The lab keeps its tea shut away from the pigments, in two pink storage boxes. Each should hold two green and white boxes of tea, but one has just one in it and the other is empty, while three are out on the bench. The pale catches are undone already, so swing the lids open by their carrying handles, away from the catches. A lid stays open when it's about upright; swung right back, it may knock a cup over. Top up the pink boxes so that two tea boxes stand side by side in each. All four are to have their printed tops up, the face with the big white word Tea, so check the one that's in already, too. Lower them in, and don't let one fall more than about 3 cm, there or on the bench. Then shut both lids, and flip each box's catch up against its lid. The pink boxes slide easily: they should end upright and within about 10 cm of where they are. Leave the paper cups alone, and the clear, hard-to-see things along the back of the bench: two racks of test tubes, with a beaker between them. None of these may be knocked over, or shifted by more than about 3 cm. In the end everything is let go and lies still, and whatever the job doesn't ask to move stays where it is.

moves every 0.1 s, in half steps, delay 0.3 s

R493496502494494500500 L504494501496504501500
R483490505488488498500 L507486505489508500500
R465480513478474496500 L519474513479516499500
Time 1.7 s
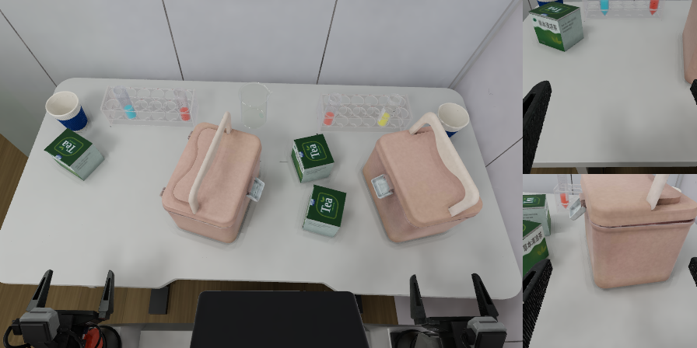C563 R583659282498500600600494502101 L420664284500505600600502500101

R452476521469464497500 L529466521473522499500
R426476533465452496484 L540460536468524499491
R411478540466446494484 L550458544468528501491
R408488549469454493460 L546464549471520502473
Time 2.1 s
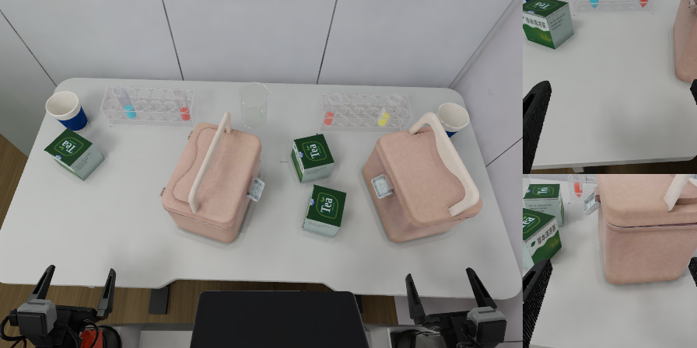C563 R578657284484514598598494517101 L423660286509516598600500491101

R432496530481468495462 L539476533486514503477
R406498525482458496474 L564478529489524502487
R387498536483460494460 L580474531491526501477
R368502546481460493463 L580470537493516502478
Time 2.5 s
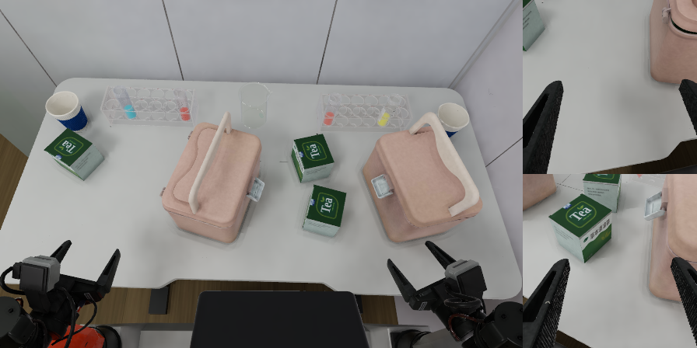C563 R564654291459531586590497544065 L429654293518531593598498482079

R360512541486462493463 L586476527497516503480
R362512541491468495481 L584478522499512502490
R361516537495474496500 L582480519501508503495
R362518535496478499500 L581482517503504503500
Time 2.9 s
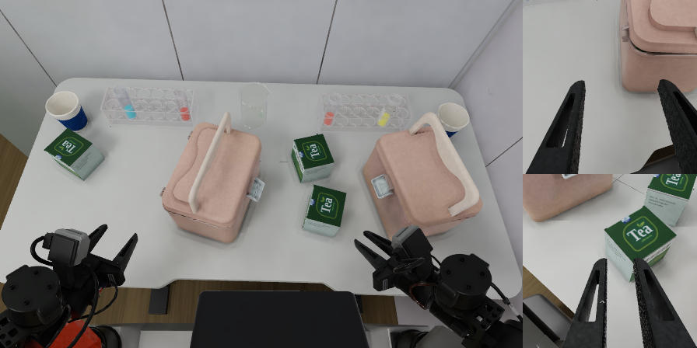C563 R539653299438542567573500568004 L444649299529536588595497470047

R365518532500480500500 L581484517506502502500
R367518533504482501500 L579484516508500503500
R392516527505488504500 L565488515506498502500
R416514521503492503500 L553492511504496501500
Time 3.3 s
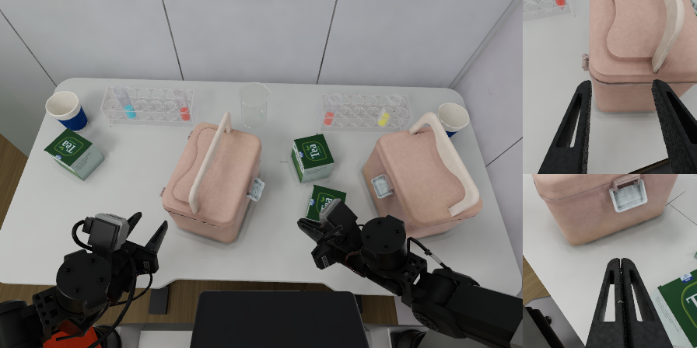C563 R513656306429544555562501579000 L458645303530534589595498468043

R458506510 L528494506
R483496505 L514498503
R499494502
R501494503
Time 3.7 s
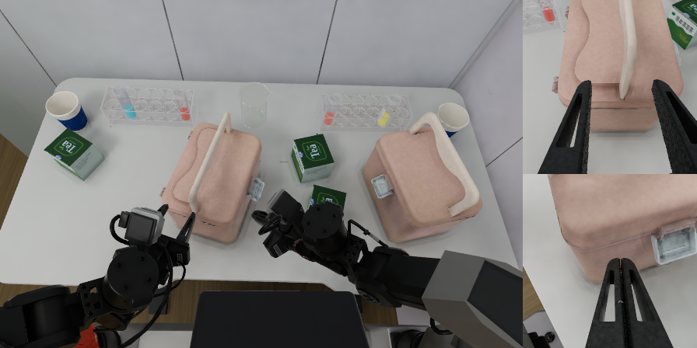C563 R497660309425543551557500583000 L467643305527532591596500471043

R501494503
R501494503
R502496501
R500496500
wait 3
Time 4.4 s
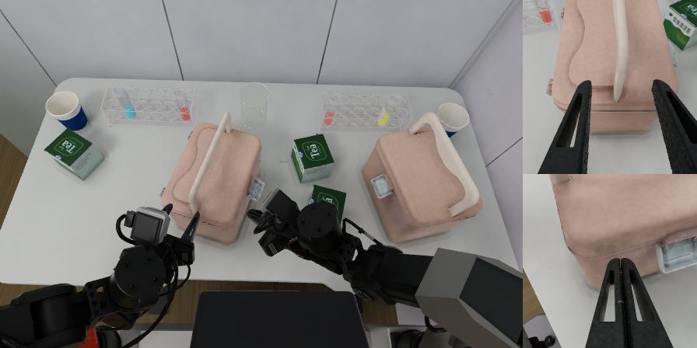C563 R496659309425542551556500583000 L468643305528532591596500471043

L505500510
L510502520501502503500
L513510535
L512516543
L508518537
L504516529
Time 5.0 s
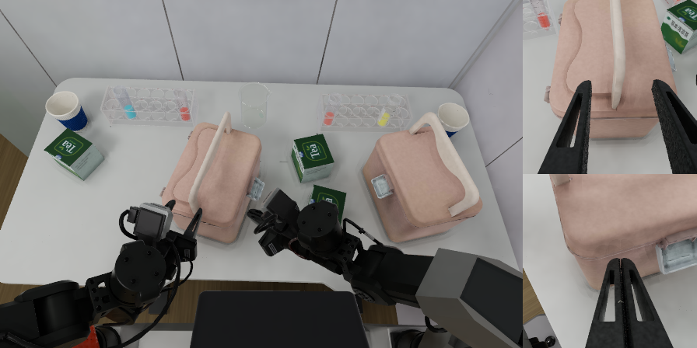C563 R496659309425542551556500583000 L471642309529530591595500469043

L501512515499498502460
L498508506499498502460
L497506501499500502471
L500504500499500502491
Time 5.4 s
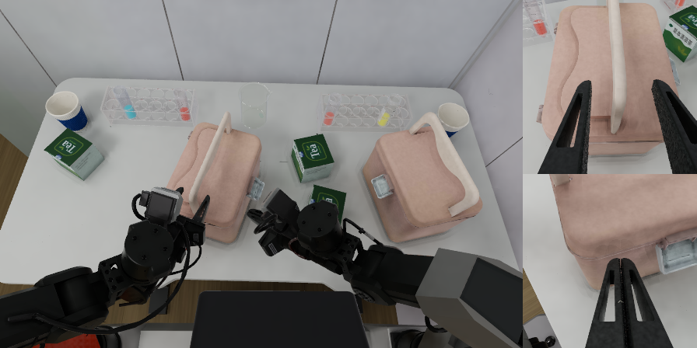C563 R496659309425542551556500583000 L472644314529530591595500470036

L500504500499500502492
L500504500499500502492
L500504500499500502492
L490492503495500490492
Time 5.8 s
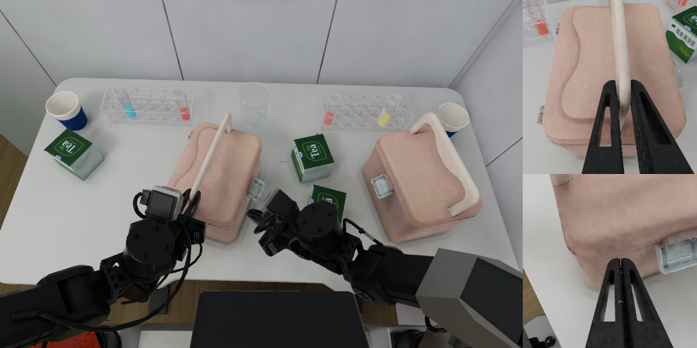C563 R496659309425542551556500583000 L472644315528530591596501470009

L483482505493500478492
L472470507491500467492
L464460510489500460492
R497500503 L455452513491498454492
R492500505 L450452516492496452492
R468500524 L454460515493494461492
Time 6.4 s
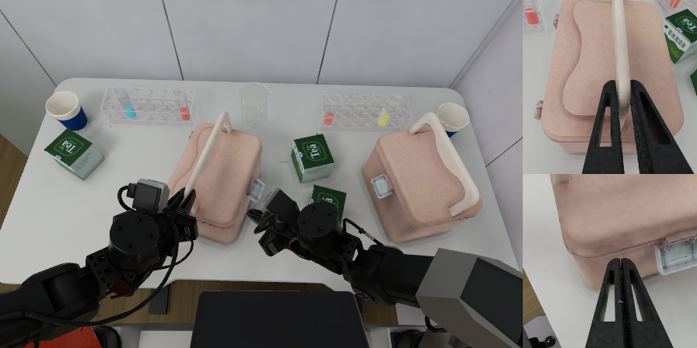C563 R496659309425542551556500583000 L469643315534533588594485470009

R445504542 L461468514496494471492
R442526543 L471476511499494478492
R451546535 L476480508500494483492
R474558518 L478480509500496483492
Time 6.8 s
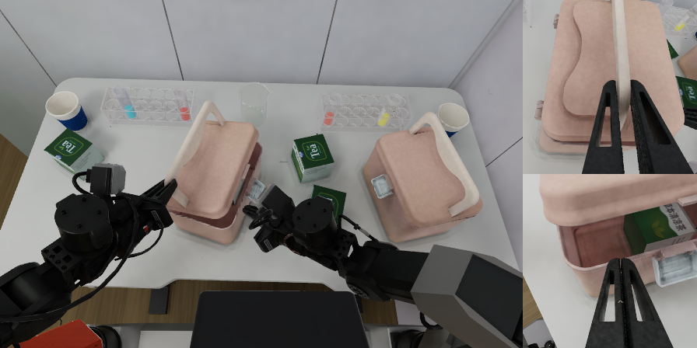C563 R492658312425541551556500583000 L462638317543531585586458472009

R491556507 L478480509500498483492
R500536500 L468482512498496476492
R503522497 L459480513496496469492
R504522495496500494500 L450484516493494461492
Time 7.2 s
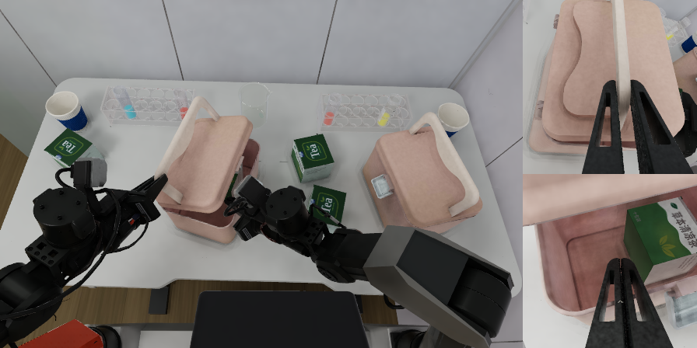C563 R484665318424540552556500583000 L459637319545530584581447475009

R506522496496500494500 L443488517492494457492
R505522498496500494500 L432496522488492451492
R503522497498500495500 L425504526483490447492
R503520497 L421516529477488445492
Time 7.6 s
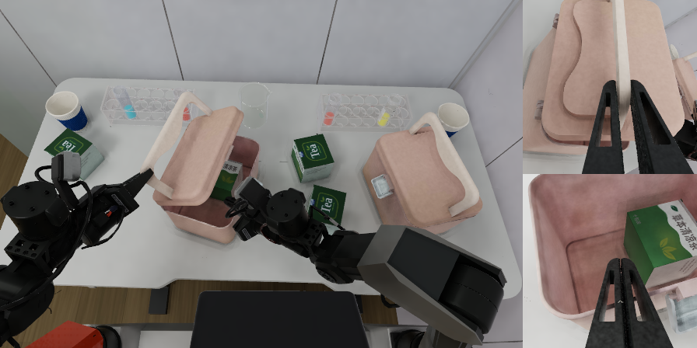C563 R484665318424538552556500583000 L452636320552525582567428480009

R503518497 L420526528476488442492
R503518497496500494500 L429532525478490449492
R503518497496500494500 L439538522481492457492
R503516497 L456532516486492469492
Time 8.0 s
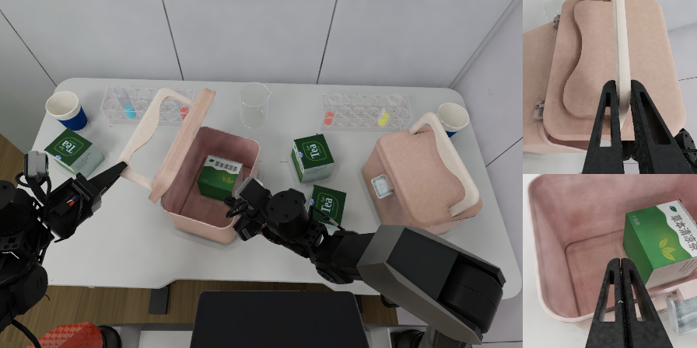C563 R484665318424538552557500582000 L441637324558514580534406492009

R503514497 L467528514489492479492
R503514497 L480516508493494489528
R505514498 L487510506496494494528
R505512498 L495504502499498497521
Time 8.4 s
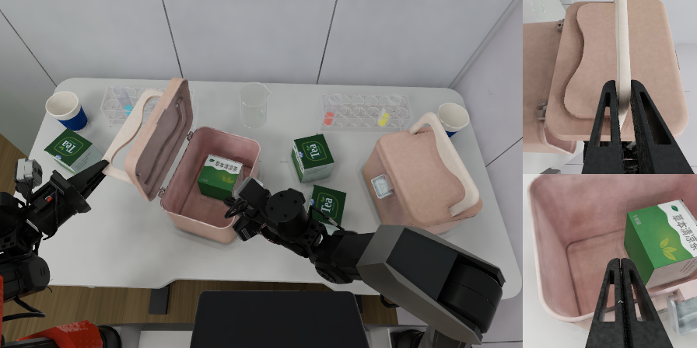C563 R483665318424538552557500582000 L432641327560506580509400502009

R503514497
R503512497
R503512497
R503512497
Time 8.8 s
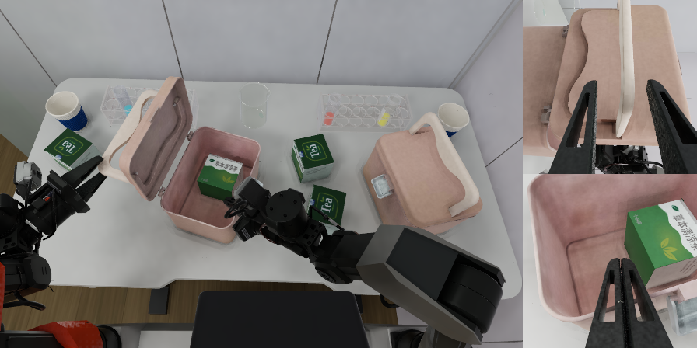C563 R483665318424538552557500582000 L430643328558506581505400504035

R505500498 L493498491
R503486497 L488498481
R503464497 L479496469
R500442500 L475496463
R497432503504498506500 L475496470
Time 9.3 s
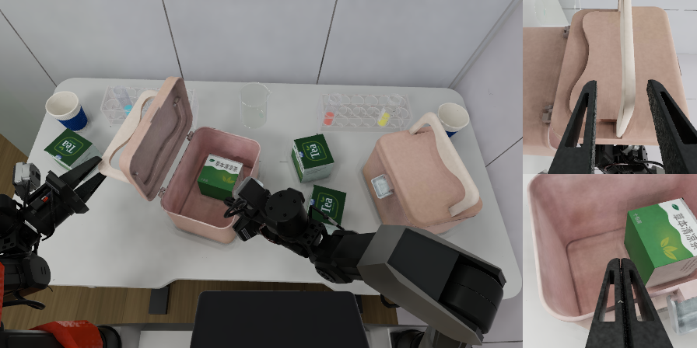C563 R484665318424540552557500582000 L429643327558506581504400505035

R491424507509498512500 L479496475
R488430509510500514500 L490498488
R488438509510500514500 L495498496
R491448507510500514500
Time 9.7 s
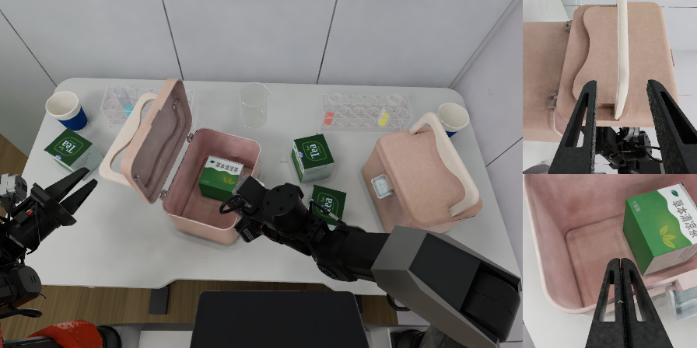C563 R486665317428549549557500582000 L425643321558506581504400505035

R491452507510500514500
R491452507510500514500
R491452507508500513500
R494464506507500509500
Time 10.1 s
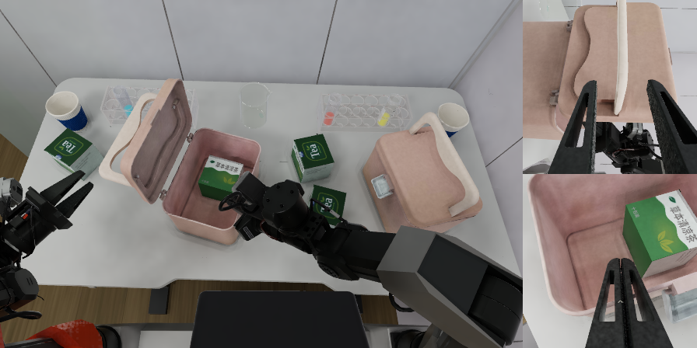C563 R485663317428548550557500582000 L424643320558506581504400505035

R494478504504500506500
R497490501
R499494502
R500496500
